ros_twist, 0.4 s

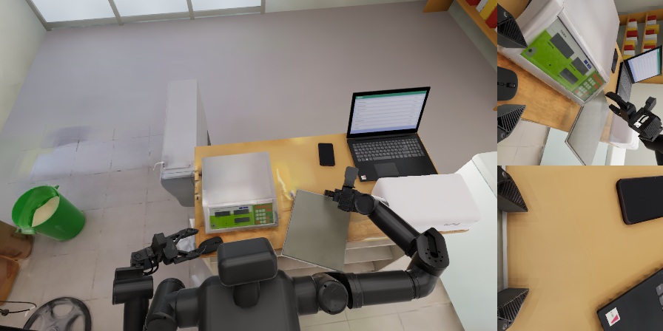R 444 -459 3, 44 -18 -88, -39 -92 0, 89. L 267 169 104, 37 -82 -43, -91 -41 0, 68. Camera -98 -18 1207, 53 -3 -85, -9 -100 -3

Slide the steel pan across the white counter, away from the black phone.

right_twist: {linear: {x: -0.035, y: -0.004, z: 0.061}, angular: {x: -0.18, y: -0.11, z: 0.16}}
right_gripper: {position: 0.043}
left_twist: {linear: {x: 0.000, y: 0.000, z: 0.000}, angular: {x: 0.00, y: 0.00, z: 0.00}}
left_gripper: {position: 0.069}
